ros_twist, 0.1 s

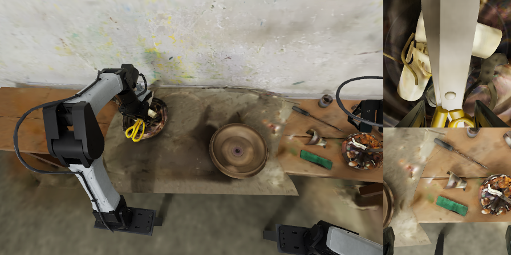R 275 -359 317, 47 -1 -88, 0 -100 1, 98. L 383 328 65, -1 0 -100, -18 -98 0, 43. Camera 8 16 732, 46 12 -88, 11 -99 -8

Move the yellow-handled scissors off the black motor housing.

right_twist: {linear: {x: 0.000, y: 0.000, z: 0.000}, angular: {x: 0.00, y: 0.00, z: 0.00}}
right_gripper: {position: 0.098}
left_twist: {linear: {x: 0.005, y: 0.000, z: -0.004}, angular: {x: -0.01, y: -0.01, z: 0.02}}
left_gripper: {position: 0.000}
